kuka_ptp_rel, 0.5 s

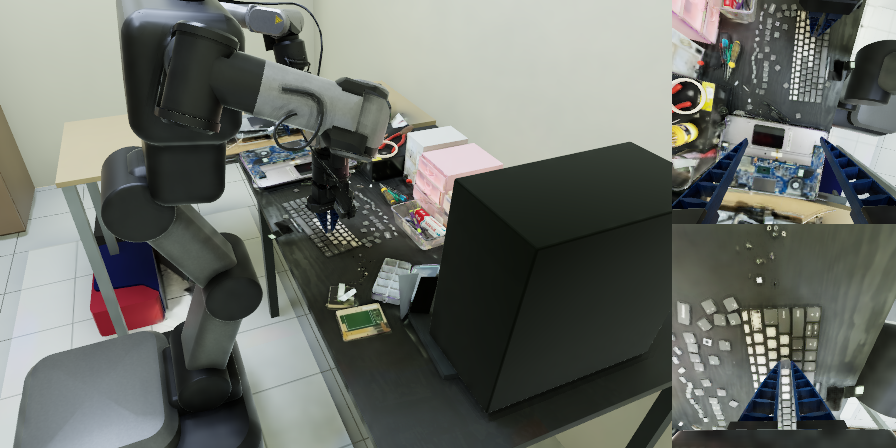R joints -75 -31 95 -95 114 -65 -98, 280 -24 28, 0 0 -100, -99 -14 0, 14. L joints -25 80 -24 -120 -91 -72 -54, 308 253 195, 8 -31 -95, -97 -26 0, 101. Camera -76 -990 774, 30 76 -58, 93 -36 0

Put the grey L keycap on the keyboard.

R: PTP_REL {A1 0.33, A2 1.57, A3 0.33, A4 2.07, A5 0.01, A6 0.55, A7 -0.35}
R: GRIP(11.2)
